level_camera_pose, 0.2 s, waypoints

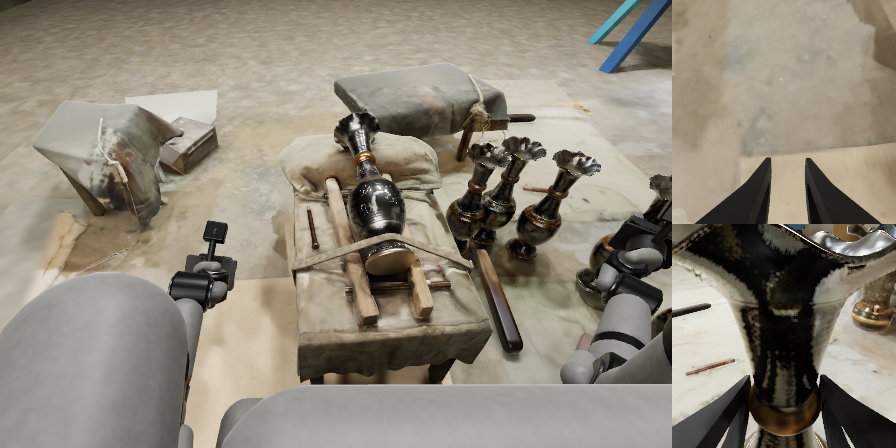R 656 488 487, 63 2 78, 78 -1 -63, 43. L -275 633 481, -11 68 73, 98 19 -3, 21. Base. Camera 732, 0 71 70, 100 0 0
R664622372563502578578499437043 L431658370489568573598519497021 B500500500

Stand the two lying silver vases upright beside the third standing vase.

R655623383546502589589499454000 L432658370489567573598518497022
